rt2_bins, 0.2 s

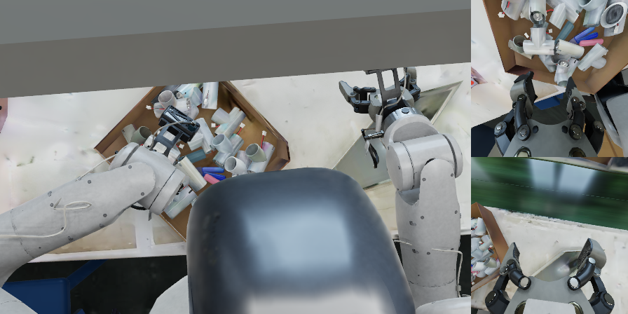R 453 -251 205, 79 10 -60, 15 -99 3, 121. L 311 164 133, 19 3 -98, -59 -79 -14, 58. Camera 126 32 1257, 18 -1 -98, -8 -100 0

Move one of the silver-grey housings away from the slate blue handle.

0 128 128 128 128 128 128 0 123 125 124 133 135 123 135
